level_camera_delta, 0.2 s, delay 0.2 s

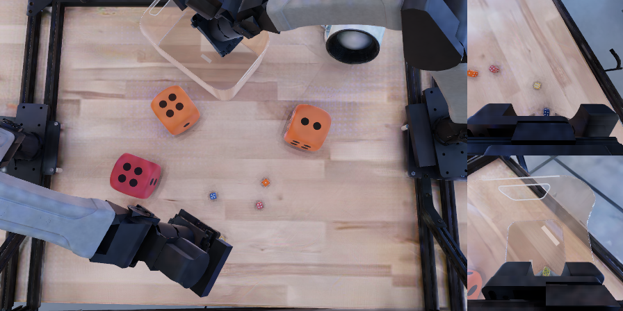R -38 671 343, -41 85 35, 66 1 75, 14. L -104 668 -90, 37 91 -20, -47 0 -88, 44. Camera 695, -1 99 12, 100 1 0

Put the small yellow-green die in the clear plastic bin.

R500500500500500500494 L501511495500499499501
